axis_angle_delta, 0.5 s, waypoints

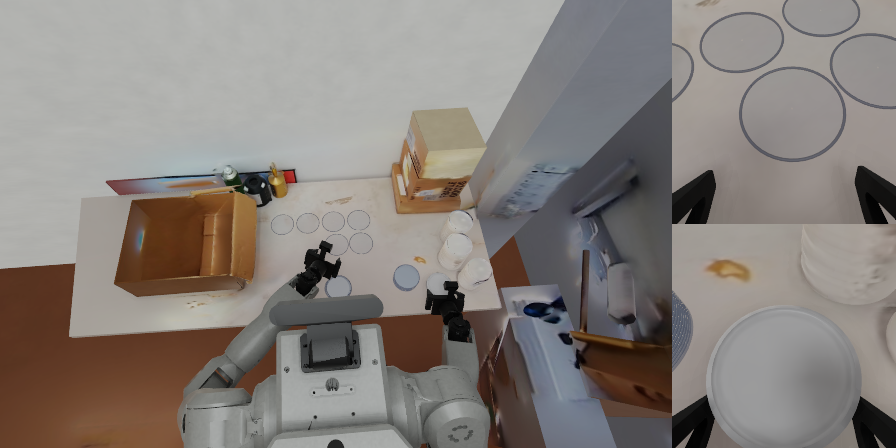R 364 -408 15, 79 -4 -61, -8 -100 -3, 86. L 530 -2 36, 71 -36 -61, -47 -88 -3, 87. Camera 10 -8 1302, 46 -2 -89, -7 -100 -1

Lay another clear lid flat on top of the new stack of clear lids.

right position: -0.3 0.2 5.7; rotation: 0.22 0.95 -0.21 0.1; gripper: 8.2
left position: 2.1 -1.9 -1.5; rotation: -0.84 0.53 0.11 0.7; gripper: 8.9
